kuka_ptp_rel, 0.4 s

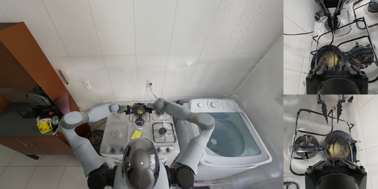R joints -141 -55 98 88 45 -27 -35, 614 -43 139, 38 43 -82, 91 0 43, 5. L joints 125 51 -66 -93 -61 1 22, 611 78 142, 42 -57 -71, -87 -1 -50, 32. Camera -117 -5 1136, 70 0 -72, 0 -100 0

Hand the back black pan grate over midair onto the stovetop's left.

R: GRIP(0.0)
L: PTP_REL {A1 0.21, A2 0.00, A3 -0.04, A4 0.09, A5 -0.06, A6 -0.16, A7 0.05}
L: GRIP(0.0)
